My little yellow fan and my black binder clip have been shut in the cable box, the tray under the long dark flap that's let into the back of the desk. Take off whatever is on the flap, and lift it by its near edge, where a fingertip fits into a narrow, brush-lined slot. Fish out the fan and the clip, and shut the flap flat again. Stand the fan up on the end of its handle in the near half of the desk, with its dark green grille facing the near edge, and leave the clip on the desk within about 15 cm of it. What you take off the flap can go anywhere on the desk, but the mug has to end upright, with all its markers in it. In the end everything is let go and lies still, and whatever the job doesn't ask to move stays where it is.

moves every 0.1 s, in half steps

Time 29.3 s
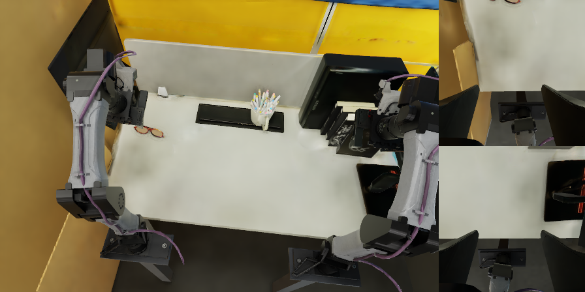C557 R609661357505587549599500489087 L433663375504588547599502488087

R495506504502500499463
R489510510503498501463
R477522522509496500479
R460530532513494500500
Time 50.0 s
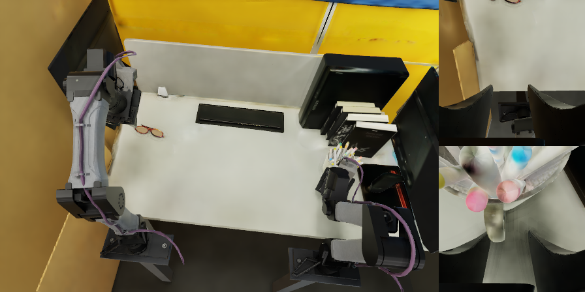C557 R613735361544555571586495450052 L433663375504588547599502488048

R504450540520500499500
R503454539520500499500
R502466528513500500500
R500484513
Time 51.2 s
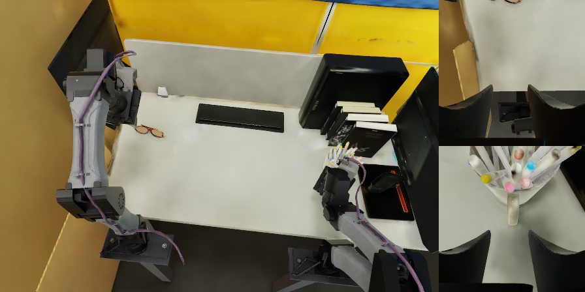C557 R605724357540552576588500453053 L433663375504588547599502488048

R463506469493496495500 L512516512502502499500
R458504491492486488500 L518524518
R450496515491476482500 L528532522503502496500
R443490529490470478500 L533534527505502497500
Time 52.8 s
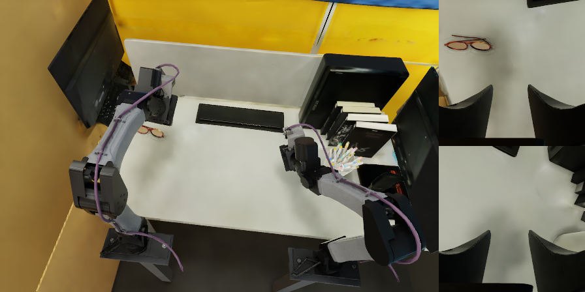C557 R573716384500558582593470521053 L456688399515579559597500475048

R475516576486444476500 L545568538501504497500
R475518574483444475500 L545568538501504497500
R474520575484442476500 L547568537502504499500
R475518576487442477500 L547570537502504499500
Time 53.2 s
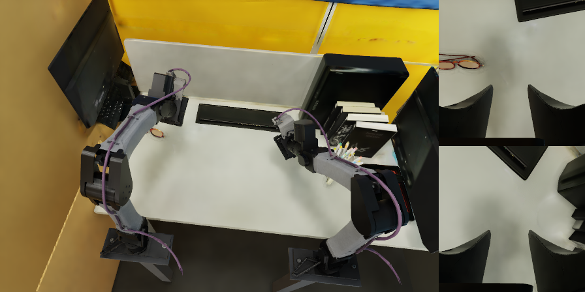C557 R570717397487565575581464545053 L464697408519576562596500471048

R475518578487442477500 L547570537502504499500
R475520576487442477500 L545570538501504497500
R475520578490442478500 L547572537501504497500
R477520577490442478500 L547572537502504499500
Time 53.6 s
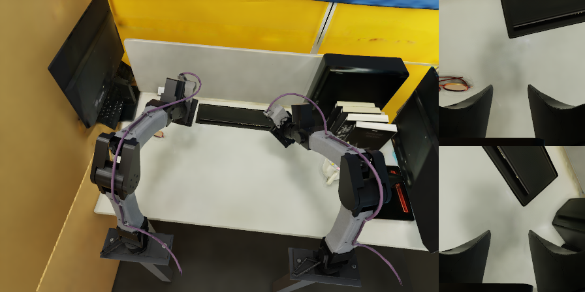C557 R567719410476573564563461567053 L472707416522573565595500468048

R478520579490442478500 L548572535502504499500
R479520581491442480500 L548572535502504499500
R479526577493444481500 L542568533500504500500
R482530569494450483500 L539562530500504500500
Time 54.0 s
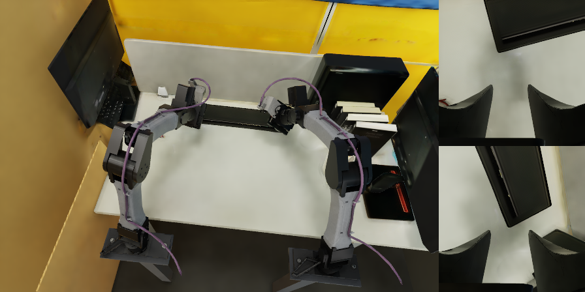C557 R564719423469580552540462583053 L479718422525571566593500464048

R486534553494458487500 L534544530502504499500
R489538541495464489500 L531524532505502497500
R493542532496470491500 L526508532507502497500
R496544524497476493500 L525502530507502497500
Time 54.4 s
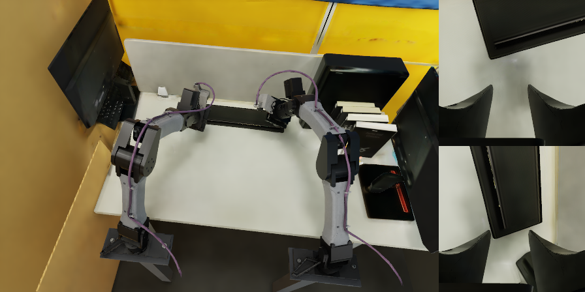C557 R562721430466582545524461589053 L482724425526571565593500463048

R497544517495480494500 L523502525507502497500
R499544512494482496500 L522504523505502497500
R499542512494484496500 L521504521
R498542510494486496500 L519504522
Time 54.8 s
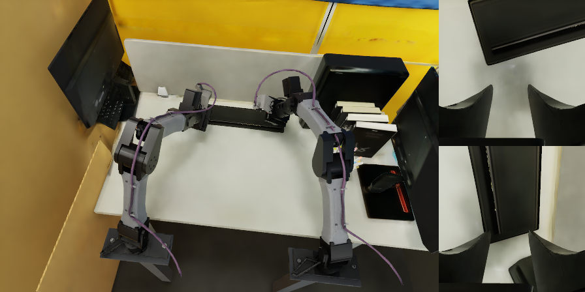C557 R562724433465584542517461591053 L484726427527571566592500462048

R498542510492486497500 L519502522505502497500
R499542507492488497500 L518500520507502497500
R499538503495490498500 L517496516505502497500
R501534497496492500500 L514496511
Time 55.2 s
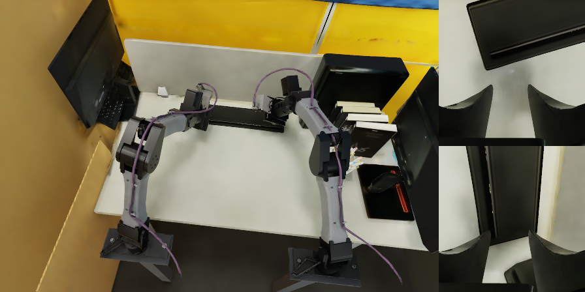C557 R561725435464584540513462592053 L485727428527569567592500462048

R502532495494494501500 L511498510
R502532495494494501500 L511496510
R503532496494496501500 L511496510
R503528496496496500500 L511496508
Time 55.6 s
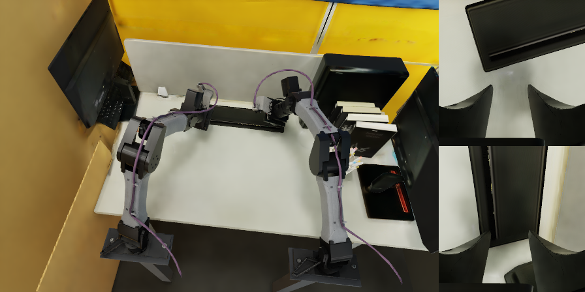C557 R561728435464585539512463592053 L486727429528569567592500461048

R501520497 L507496505
R499508498 L503496505
R499504498 L502498504
R501504497
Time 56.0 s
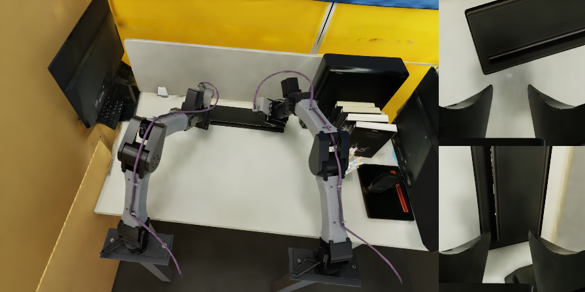C557 R561728435463585538510463592053 L487727429528568567592500461048

R501506497
R501506497
R501506497
R501506497
R501506497
R501506497
R501504497
hold
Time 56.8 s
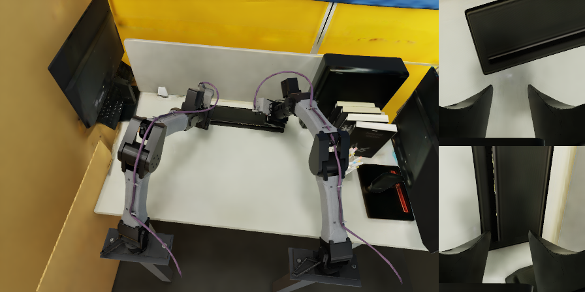C557 R561729434463585537510464593053 L487727429528568567592500461048

hold
hold
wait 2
R502510499500502500471
R504522498500504500471
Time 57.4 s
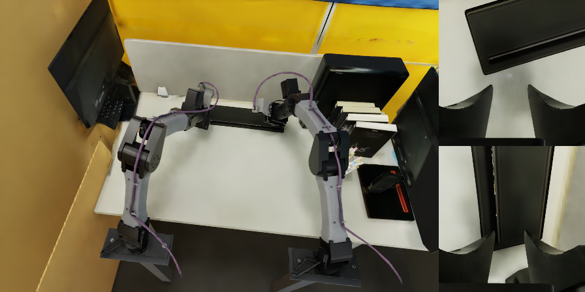C557 R561730435463585538510463592041 L487727429528568567592500461048

R505518496497504499483
R505512497
R504510500
R504510500
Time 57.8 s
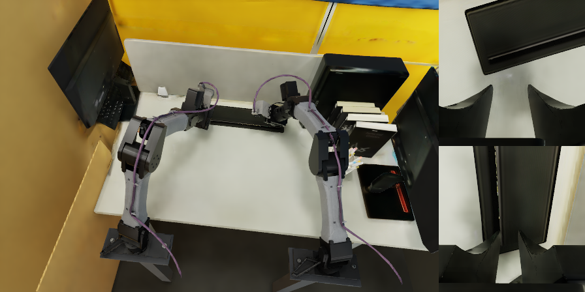C557 R561733434463585537510464593024 L487727429528568567592500461048

R504516498
R504516500
R504516500
R504522498
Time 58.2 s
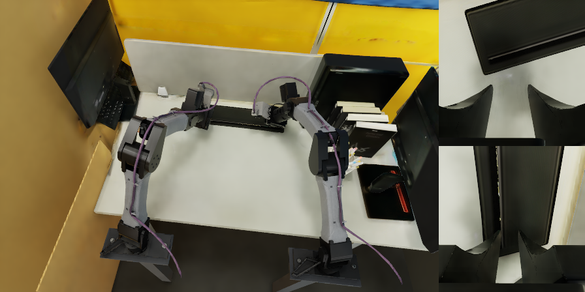C557 R561735434463585538510463592024 L487727429528568567592500461048

R504522498
R505520497
R505514496
R504508498
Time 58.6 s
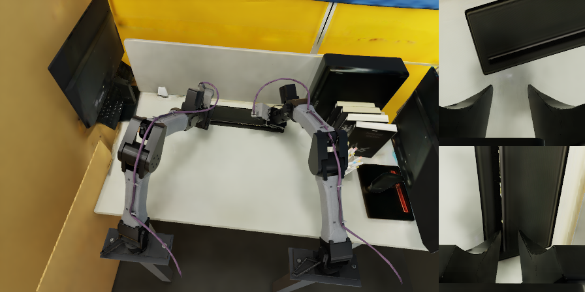C557 R561736434463585538510464593024 L487727429528568567592500461048

R504506498
R504506498
R504506498
R504506498
R504506498
R504506498
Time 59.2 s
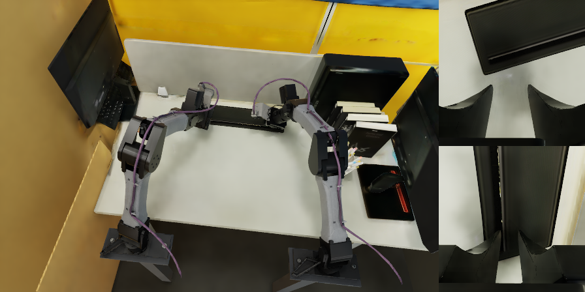C557 R562737434463585538511464592024 L487727429528568567592500461048

R504506498
R502506499
R501504497
R501504497
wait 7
R500508500
R501514502
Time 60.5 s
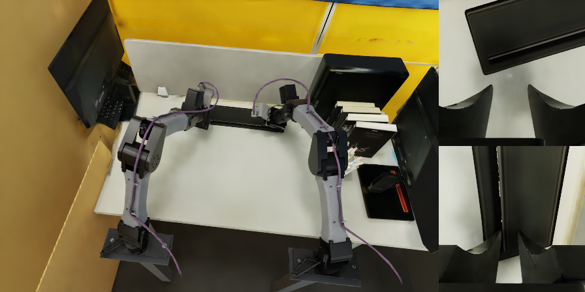C557 R562737434464585538512464592023 L487727429528568567592500461048

R500518504
R498518505
R496514506
R496508506
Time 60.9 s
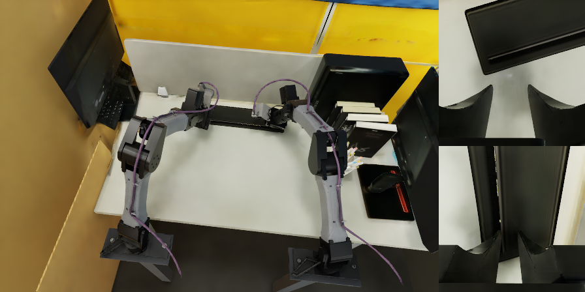C557 R563738435464585538512464592023 L487727429528568567592500461048

R495508509
R496506511
R497500512
R497492512
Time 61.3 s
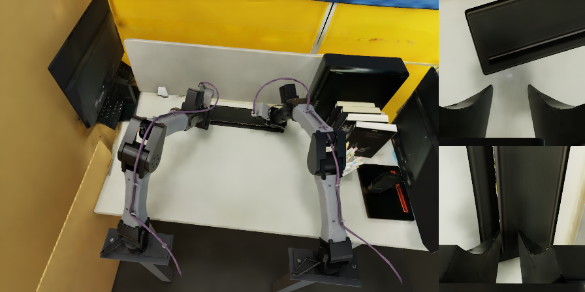C557 R563738435465586537512465593023 L487727429528568567592500461048

R498484514
R499476516
R498468519513498500500
R498458519524498500500
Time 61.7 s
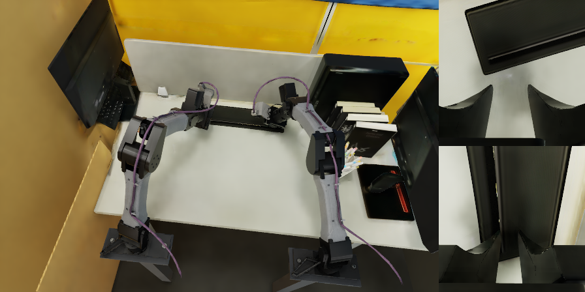C557 R563738435465586536513466593024 L487727429528568567592500461048

R499448521530498499500
R499436521533496495500
R499436521527496496500
R499436521522496496500
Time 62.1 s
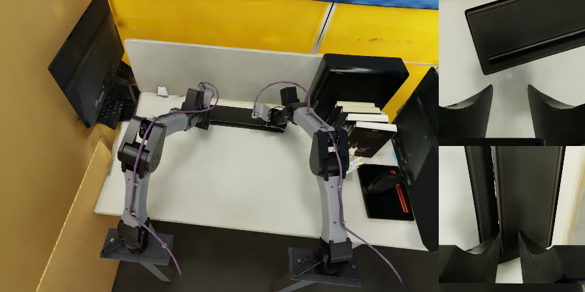C557 R563738436464583542513460591024 L487727429528568567592500461048

R497436521520496495500
R496436520520496495500
R497436521520496495500
R496436520518496496500
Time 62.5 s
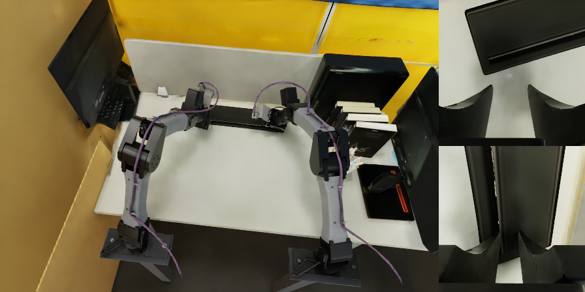C557 R563738436464583543513459590024 L487727429528568567592500461048

R498436519518496496500
R499438521516496497500
R498444519514498498500
R498458519513498498500
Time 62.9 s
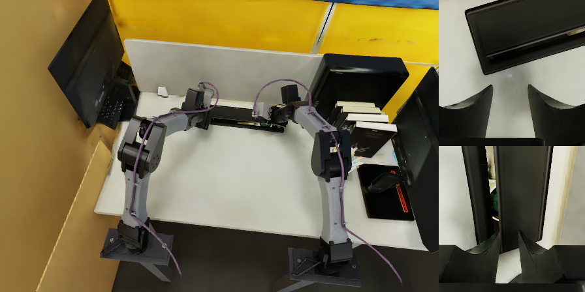C557 R563733436465582546511455589024 L487727429528568567592500461048

R499474516509498500500
R499488512
R497498508
R495500509
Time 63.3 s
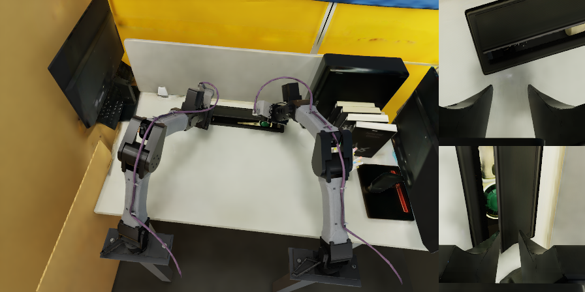C557 R563731437465581548511453588024 L487727429528568567592500461048

R496500506
R497504504
R496514497
R497518495
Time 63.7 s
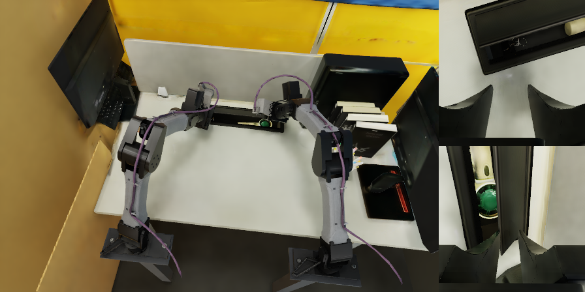C557 R563728439465579550510450586024 L487727429528568567592500461048

R499518494
R499518494
R499518494
R499506503502502499500
R502494513506502499500
R505490520511502499500
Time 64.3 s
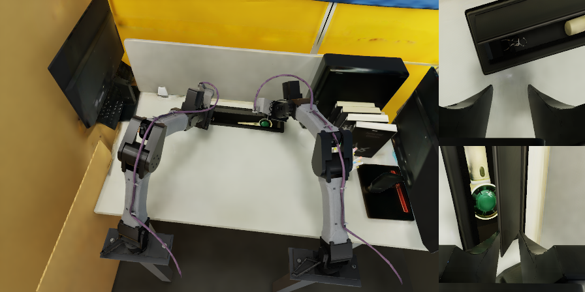C557 R563727441465578552511448585024 L487727429528568567592500461048

R506488522512502497500
R505490520512500497500
R507496514509500496500
R506500513507500497500
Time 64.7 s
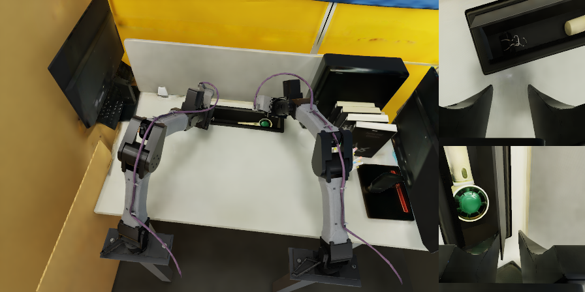C557 R563724445466573559510441580024 L487727429528568567592500461048

R505504506
R505506506504500498500
R505504511505500497500
R504506509
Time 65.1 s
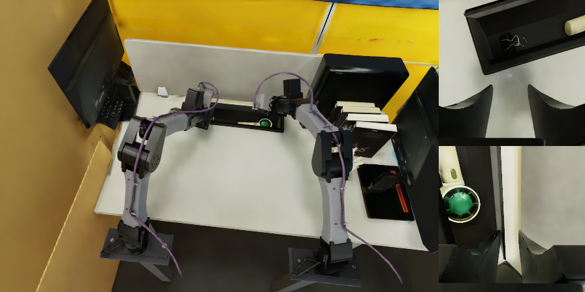C557 R563722447466571562510437577024 L487727429528568567592500461048

R504512500
R504514498
R504514498
R504514498
R504514498
R504514498
R504514498
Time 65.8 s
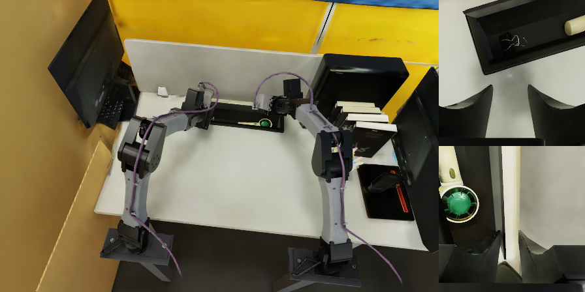C557 R563722447466571562509437577024 L487727429528568567592500461048

R504514498
R503512496
R503506496
R503502496
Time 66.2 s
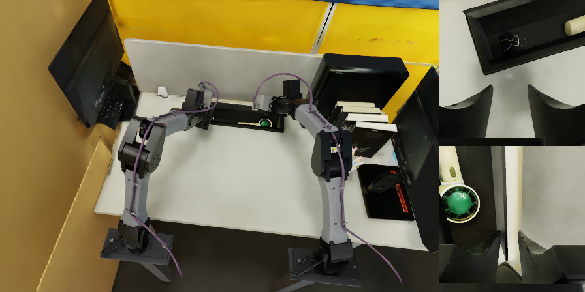C557 R563724448467571562509437577024 L487727429528568567592500461048

R501502497
R503502496
R501502497
R501502497
R498502496
R498502496
R498502496
R498502496
R498502496
R501498506504500500500
R501494517511500499500
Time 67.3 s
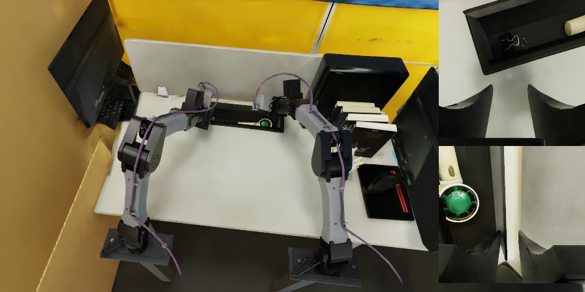C557 R564723448467571563509436577024 L487727429528568567592500461048

R501494515509500500500
R502496519511500499500
R503498521512500497500
R504498522512500497500
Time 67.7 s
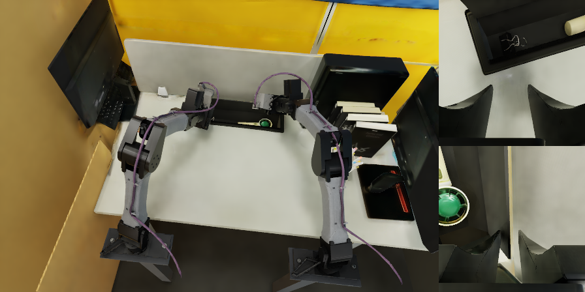C557 R564722451467567566510433573024 L487727429528568567592500461048

R505502520512500497500
R506504522512500497500
R506506517511500495500
R506510513508500494500
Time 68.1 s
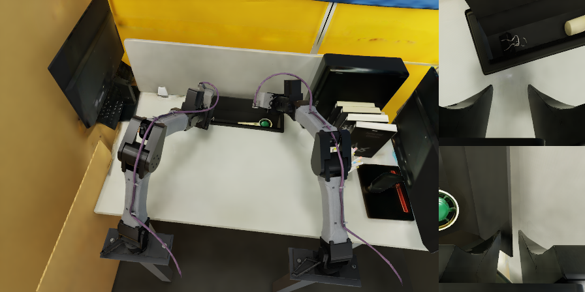C557 R564721454466563570510429569024 L487727429528568567592500461048

R506510513508500494500
R506512508504500494500
R506514504502500495500
R506514504502500495500
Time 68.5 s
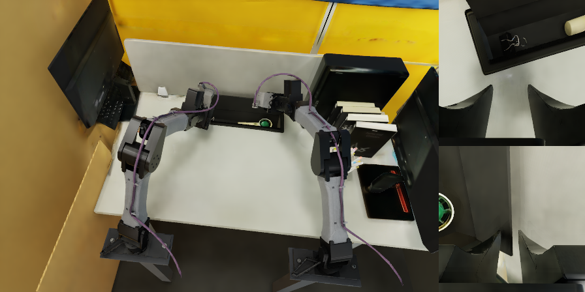C557 R564721455467562571510427568024 L487727429528568567592500461048

R506514504501500493500
R506514504501500493500
R506514504
R505512502
R504510500
